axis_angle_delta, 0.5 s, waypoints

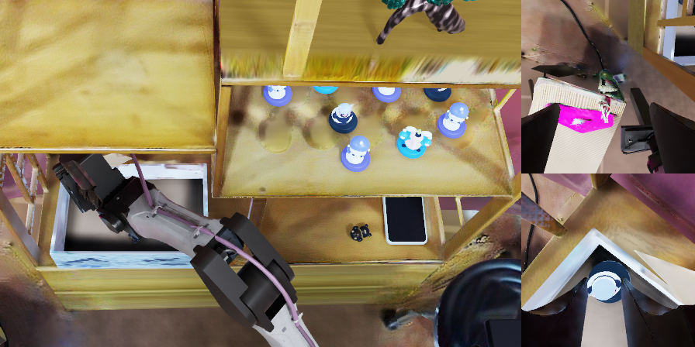R 405 201 52, 59 49 -64, 64 -77 1, 32. L 280 391 308, 45 -4 -89, -3 -100 3, 87. Camera -110 -6 1166, 43 -10 -90, -3 -100 9

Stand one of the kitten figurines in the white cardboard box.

right position: 0.1 0.0 -0.7; rotation: -0.70 0.52 0.49 0.6; gripper: 1.4
left position: 0.0 0.0 0.0; rotation: 0.35 -0.93 -0.10 0.1
